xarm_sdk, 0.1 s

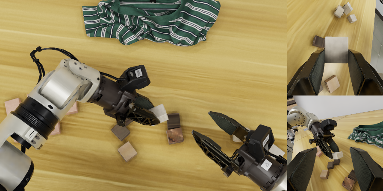R 261 -97 173, 52 85 -2, 81 -50 -32, 47. L 287 -6 101, -6 -79 -61, -80 -32 50, 29. Camera 93 -19 774, 32 5 -95, 16 -99 0
right.set_servo_cartesian([260.6, -97.1, 173.5, -94.1, -71.5, -27.5])
right.set_gripper_position(495)
left.set_servo_cartesian([287.1, -6.0, 100.6, 140.6, -37.9, -41.3])
left.set_gripper_position(311)

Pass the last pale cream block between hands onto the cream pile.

right.set_servo_cartesian([253.5, -84.3, 169.0, -86.6, -78.5, -34.3])
right.set_gripper_position(500)
left.set_servo_cartesian([281.1, -1.9, 116.8, 125.8, -35.7, -27.9])
left.set_gripper_position(0)
